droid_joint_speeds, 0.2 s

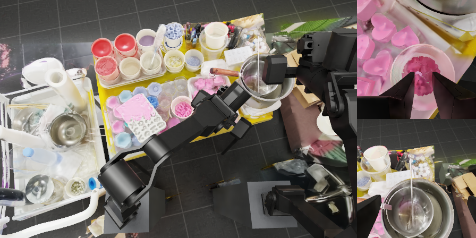R joints 0 69 74 -45 -1 0, 346 -231 290, 76 0 -65, 0 -100 0, 86. L joints -50 106 68 -26 -5 -9, 288 -91 62, 35 -30 -89, -64 -77 0, 18. Camera 34 59 820, 30 0 -95, -3 -100 -1

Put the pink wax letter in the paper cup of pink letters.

[0.00, 0.00, 0.00, 0.00, 0.00, 0.00, 0.00, 0.40, -0.60, -0.03, -0.77, 0.14, -0.04, 0.79]
